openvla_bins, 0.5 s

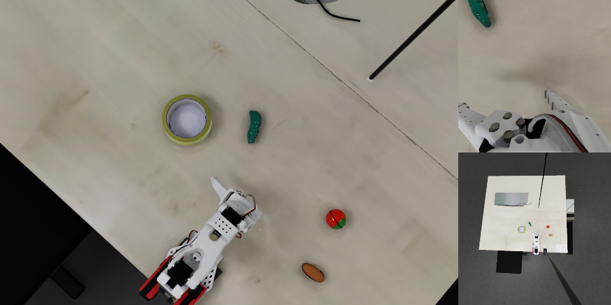R 34 97 1441, 22 -9 97, 77 62 -11, 87. Camera 1476, 0 -16 -99

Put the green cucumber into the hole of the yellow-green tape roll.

139 79 133 115 115 94 112
